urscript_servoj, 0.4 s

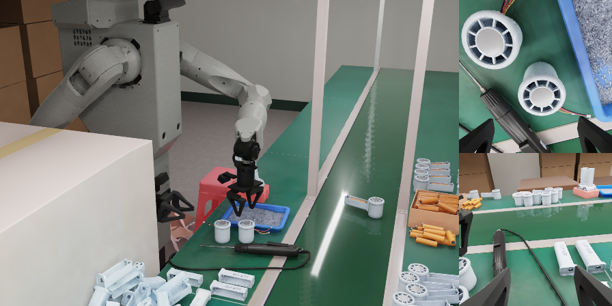R joints 47 -3 -16 128 -16 2 7, 348 -344 167, 99 -6 -9, -6 -100 -5, 55. L joints 64 10 -89 -85 -29 -34 83, 479 -171 117, -1 0 -100, 35 94 0, 71. Camera 966 -1654 883, -32 88 -34, 94 34 0
servoj([0.8240, -0.0537, -0.2789, 2.2382, -0.2822, 0.0306, 0.1284]) # right
rq_move(99) # right
servoj([1.1127, 0.1799, -1.5586, -1.4913, -0.5135, -0.5909, 1.4455]) # left
rq_move(55) # left

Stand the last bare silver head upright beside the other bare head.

servoj([1.1914, 0.1898, -1.5912, -1.5252, -0.4427, -0.5556, 1.4480]) # left
rq_move(51) # left
